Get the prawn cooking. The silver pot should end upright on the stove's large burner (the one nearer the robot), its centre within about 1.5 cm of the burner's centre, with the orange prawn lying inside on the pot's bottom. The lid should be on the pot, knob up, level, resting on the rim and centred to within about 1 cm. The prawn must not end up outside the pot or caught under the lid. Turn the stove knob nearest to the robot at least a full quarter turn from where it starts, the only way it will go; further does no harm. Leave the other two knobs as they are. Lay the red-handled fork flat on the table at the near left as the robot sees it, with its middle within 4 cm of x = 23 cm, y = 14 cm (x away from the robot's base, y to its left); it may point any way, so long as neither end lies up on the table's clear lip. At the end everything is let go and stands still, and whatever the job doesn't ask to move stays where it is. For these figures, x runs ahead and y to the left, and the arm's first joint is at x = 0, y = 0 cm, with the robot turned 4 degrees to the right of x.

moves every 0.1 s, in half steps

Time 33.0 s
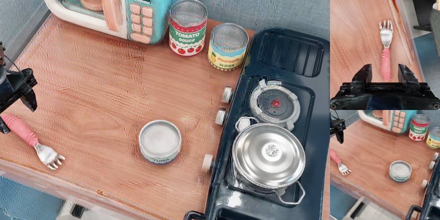C560 R444635326501600502433502425042

hold
hold
hold
hold
hold
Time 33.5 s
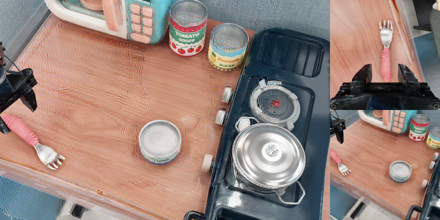C560 R444635326501600502433502425042

done
